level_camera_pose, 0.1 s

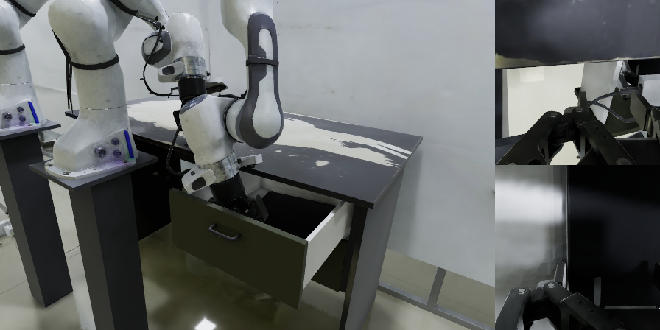R 7 473 688, 33 94 0, 86 -30 -41, 86. L -127 292 860, 13 91 -40, 83 -32 -46, 48. Camera 665, 1 39 92, 100 -3 0
R502618422533594500586470459086 L468573465513591460583468454048

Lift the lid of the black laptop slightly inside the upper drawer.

hold
